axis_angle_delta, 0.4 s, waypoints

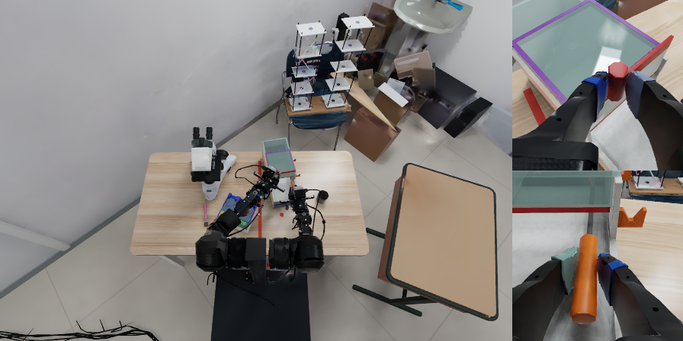R 394 -164 133, 95 16 -27, 17 -99 0, 14. L 427 -82 222, 77 -53 -35, -57 -82 0, 14. Camera -167 -11 1354, 47 2 -88, 1 -100 -2

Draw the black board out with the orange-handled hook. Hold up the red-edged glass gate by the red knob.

right position: -1.7 -0.5 -0.2; rotation: -0.02 0.98 0.19 1.9; gripper: 0.0
left rotation: -0.60 -0.33 -0.73 0.1; gripper: 0.0
